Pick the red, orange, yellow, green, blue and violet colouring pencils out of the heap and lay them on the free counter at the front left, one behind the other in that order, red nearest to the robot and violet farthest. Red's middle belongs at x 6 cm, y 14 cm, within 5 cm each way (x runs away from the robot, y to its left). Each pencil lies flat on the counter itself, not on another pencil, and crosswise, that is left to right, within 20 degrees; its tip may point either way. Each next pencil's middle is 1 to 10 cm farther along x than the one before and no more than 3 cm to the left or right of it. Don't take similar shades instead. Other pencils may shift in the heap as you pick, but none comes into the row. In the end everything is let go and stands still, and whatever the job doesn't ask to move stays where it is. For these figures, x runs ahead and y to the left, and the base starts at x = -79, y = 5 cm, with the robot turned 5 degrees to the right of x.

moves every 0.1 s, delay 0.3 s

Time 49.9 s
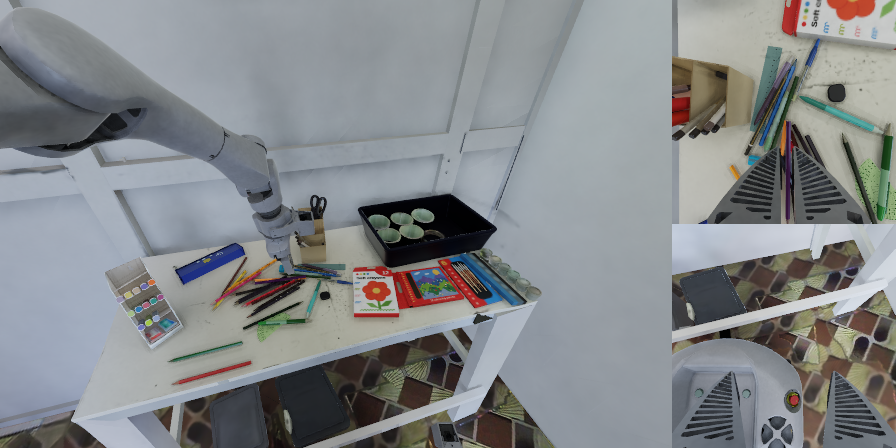C536 R559733298497596526600502502119e553601211 L467647395506598519520517404014e447504318 E500536

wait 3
L500504500
L500508501
L500511500
L500512501
L501511501
L500511501
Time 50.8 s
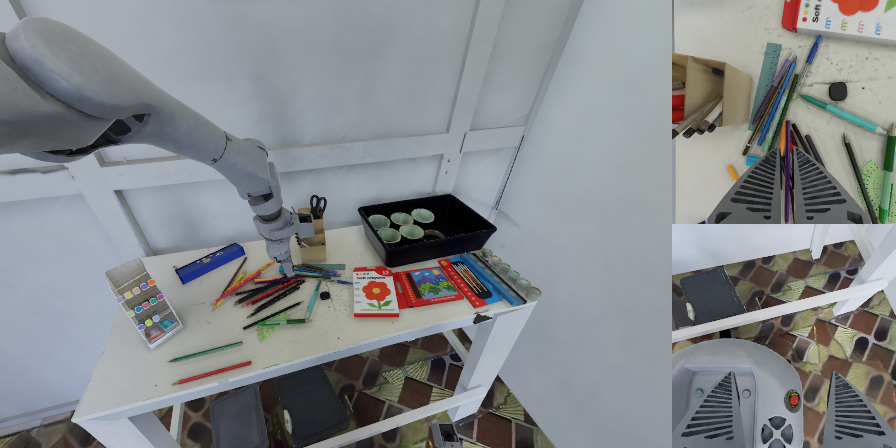C536 R559733298497596526600502502119e553601211 L467649395505598519521517404014e447506319 E500536

L500511501
L500510502
L500508501
L500506500
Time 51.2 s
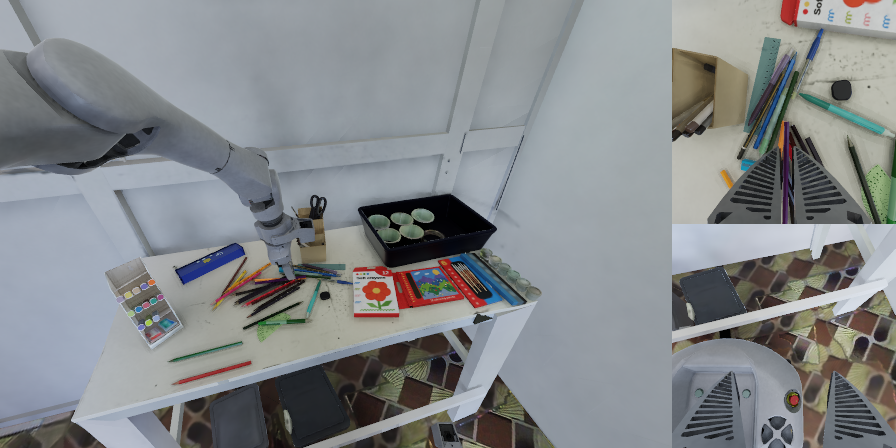C536 R559733298497596526600502502119e553601211 L467654395506598518521517404014e448510320 E500536

L500504501
L500503501
L500501501501500500486
L500500501501500500486
